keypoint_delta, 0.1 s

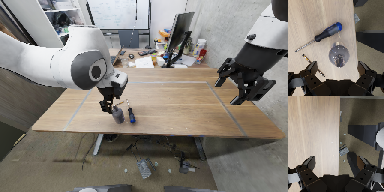R 281 229 225, -1 100 -4, -2 -4 -100, 85. L -156 376 293, 0 100 0, -18 0 -98, 85. Camera 532, -1 73 69, 100 1 0

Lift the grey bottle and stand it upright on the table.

L500501501500499500500499500
